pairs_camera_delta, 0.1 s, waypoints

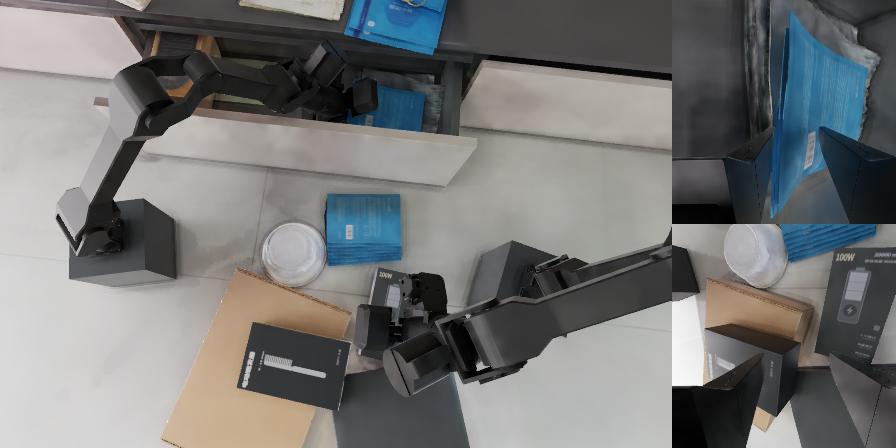R 85 166 700, -43 10 90, 90 17 41, 49. L 49 -245 943, 65 1 76, 76 -7 -64, 34. Camera 970, 1 -23 -97

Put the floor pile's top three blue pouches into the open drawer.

R: position x=+0 y=-1 z=+0 rotation rx=-0.1 ry=+0.5 rz=-0.3 grip=+1 | L: position x=+0 y=+0 z=+0 rotation rx=-0.2 ry=-0.3 rz=+0.1 grip=-1
